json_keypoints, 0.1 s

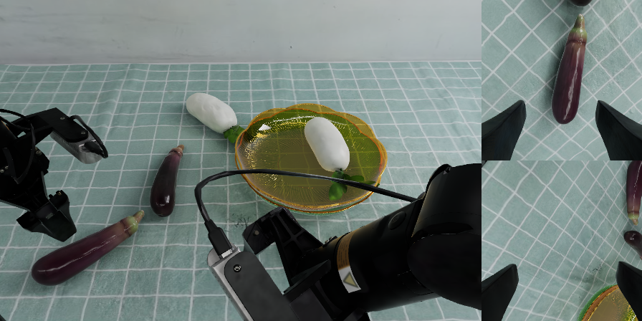R 179 8 138, 23 40 -89, 71 56 43, 101. L 315 295 102, 3 -17 -99, -69 -72 10, 73. Camera 1 46 521, 70 0 -71, 0 -100 -1
{"right": {"points": [151.2, -39.0, 244.5, 136.6, -25.4, 111.7, 221.7, 42.2, 164.0]}, "left": {"points": [310.8, 314.9, 220.1, 283.1, 261.8, 106.3, 346.8, 328.3, 97.4]}}

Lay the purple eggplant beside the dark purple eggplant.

{"right": {"points": [147.3, -51.6, 247.0, 131.6, -38.4, 114.0, 218.5, 28.9, 166.1]}, "left": {"points": [299.4, 308.3, 213.0, 267.8, 253.7, 100.9, 333.2, 318.3, 89.4]}}
